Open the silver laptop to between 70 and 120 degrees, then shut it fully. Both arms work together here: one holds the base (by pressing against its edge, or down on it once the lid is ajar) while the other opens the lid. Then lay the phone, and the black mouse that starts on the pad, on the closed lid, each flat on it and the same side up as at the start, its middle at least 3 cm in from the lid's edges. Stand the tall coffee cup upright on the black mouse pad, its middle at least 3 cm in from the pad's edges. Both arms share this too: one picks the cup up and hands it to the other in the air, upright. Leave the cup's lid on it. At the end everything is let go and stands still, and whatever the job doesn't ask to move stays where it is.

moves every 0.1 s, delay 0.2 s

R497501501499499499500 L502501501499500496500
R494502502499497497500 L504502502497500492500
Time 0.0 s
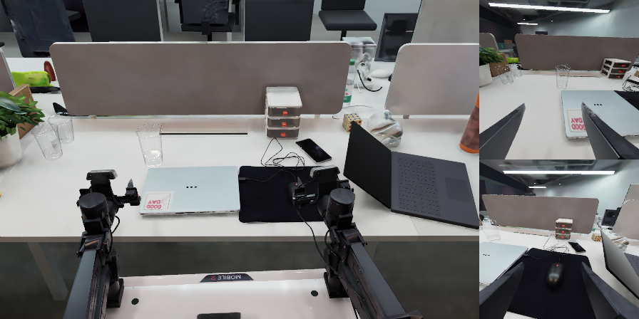C537 R555683471481498598598495519087 L413684464497503600600495504087

R486502505498493494488 L507504505494499483500
R478502507498489492488 L509504507492498476500
R469503508498485490481 L511505509491496472500
R464503509499483488486 L513505509491495470500
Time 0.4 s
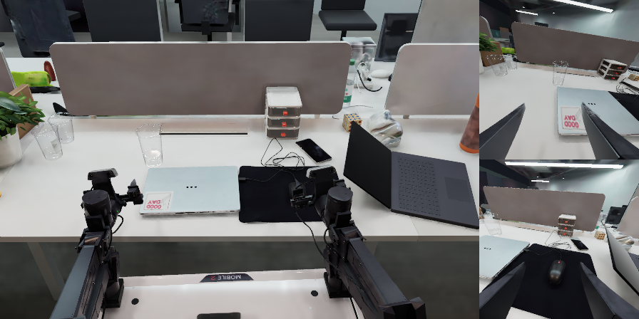C537 R552687473476505597597491525079 L416687466498511599598481504087

R462506509499482488480 L515505510491493469500
R462508508500482488486 L516505511490492469500
R462511507501482489481 L519507511490490469500
R462513505501482490487 L522508510490489469500
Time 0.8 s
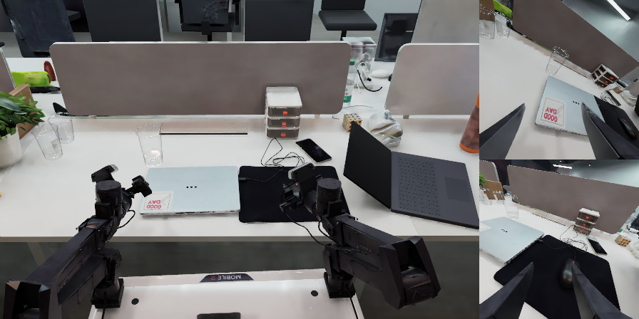C537 R539693476458518589587480545054 L423691469501527596585448514087

R463515503502482491483 L526510509490487470500
R464517501502482491488 L529511509490485471500
R467518498503483492484 L535514507491482471500
R469518497503484494489 L540517505493480472500
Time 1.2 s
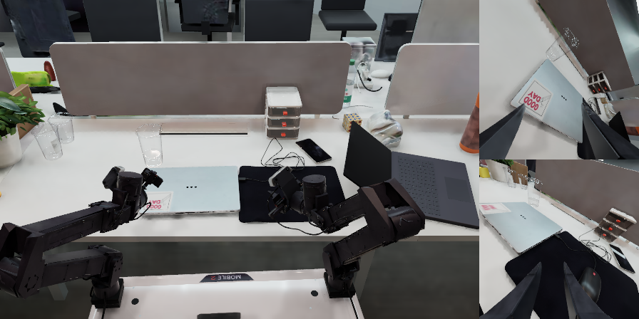C537 R526702477443529576571470564031 L433697472502542591558426534087

R474517495502486495488 L545518501496479473500
R477515495502487496492 L547518497499479474500
R480513494502489497493 L541516497502481478500
R482512494502490498500 L534515498503483481500
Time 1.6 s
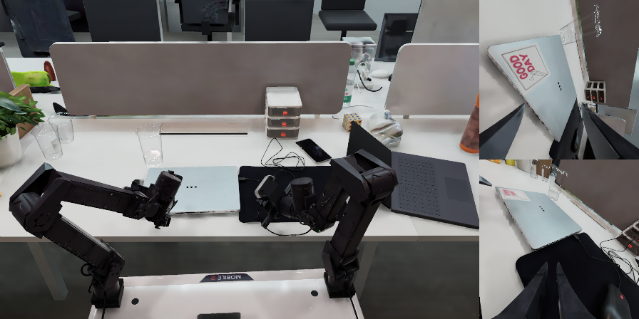C537 R516712476433536565554465576013 L451706473499553585524417551087

R486508495502492498500 L518510506503488488500
R488506496502493499500 L505507513503493494500
R491503497502495500500 L498503513503496498500
R493501497501496500500 L498501509
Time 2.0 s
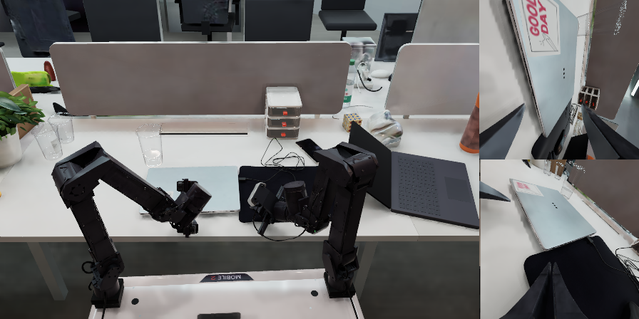C537 R511718475428539557544462581006 L463712473496552585499415552087

R495498498501497501500 L499499505
R497499498 L499499502
R498499498
R498498498
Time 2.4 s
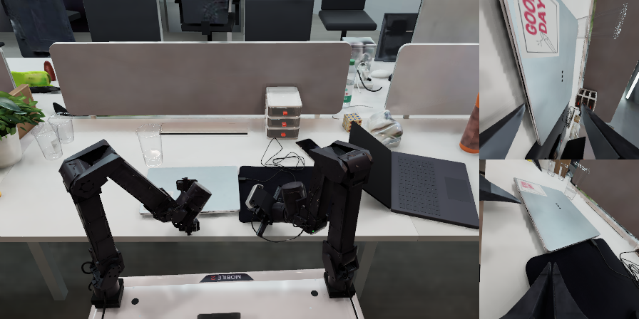C537 R509719474427540556542461582006 L463713476495551586496414551087

R498498498
R498498498
R498498498
R499499499
hold
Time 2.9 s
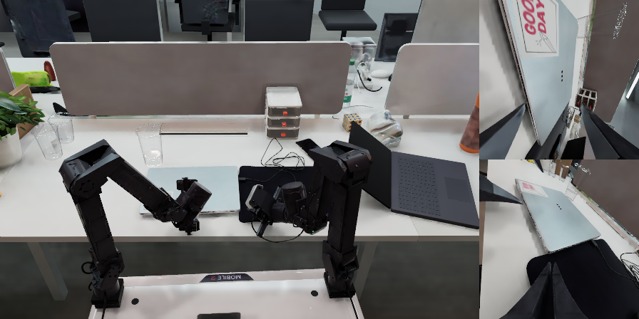C537 R509719474426539555541462583006 L463713476495551586497414551087

hold
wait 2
L499502502
L499504504
L500505506
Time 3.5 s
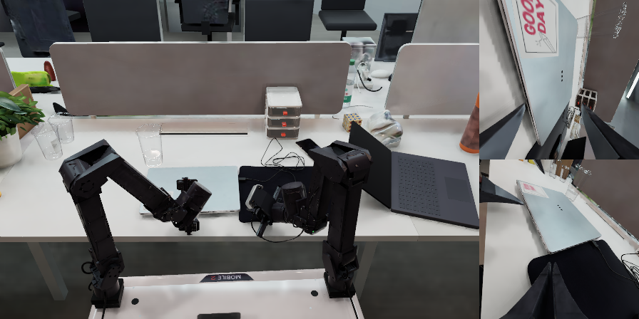C537 R509718474426539555541462583006 L463713476494551586497414551087

L501505506
L502505505
L502505505
L502502506
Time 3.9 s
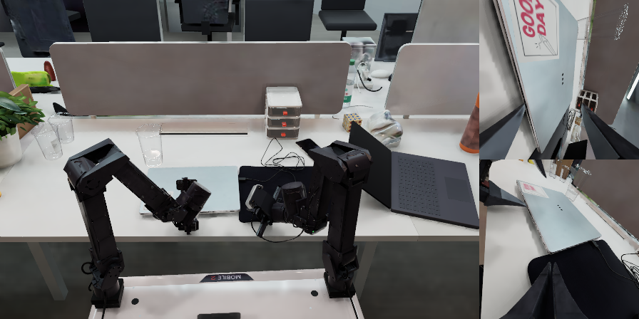C537 R508718474426539555541462583006 L462714478493550586497414550087

L502499508
L501496510
L500494511
L500490511501499497500
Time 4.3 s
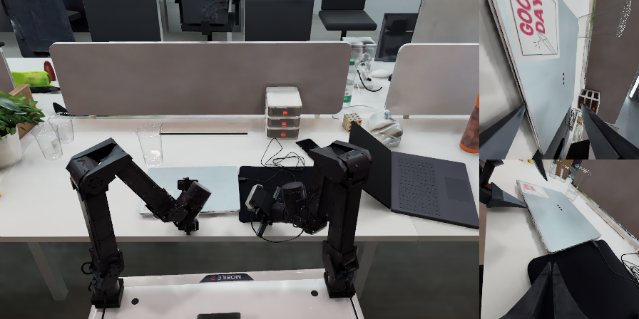C537 R509718474426539555541462583006 L463716478494551586500414551086

L500486511502498496500
L499484510503497496500
L499481510505497496500
L499479509506496497500
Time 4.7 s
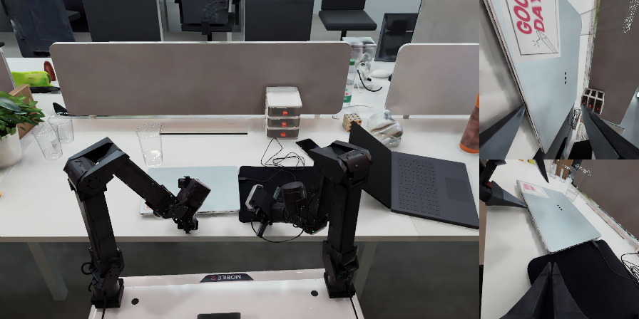C537 R509718474426539555541462583006 L463716479495555583502417555087

L499480508506497497500
L499481508506497497500
L499481508506497497500
L499481508506496498500
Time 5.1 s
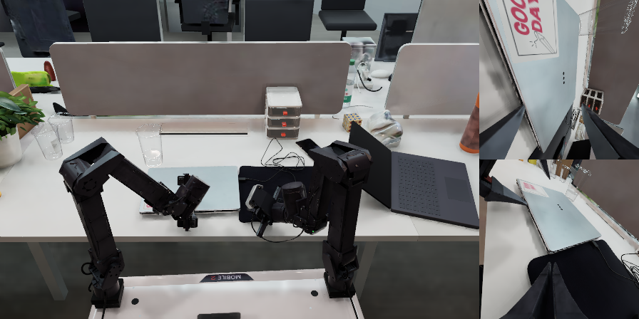C537 R509718474426539555541462583006 L463714479496556583501417556087

L499481508506496498500
L499481508506496498500
L499480508506496498500
L499480508507496497500
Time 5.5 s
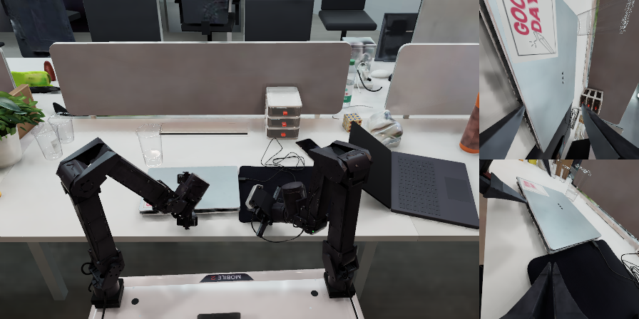C537 R509718474426539555541462583006 L463712479496556583501417556087

L499481508507496497500
L499481508507496497500
L499481508506496498500
L499481508506496498500
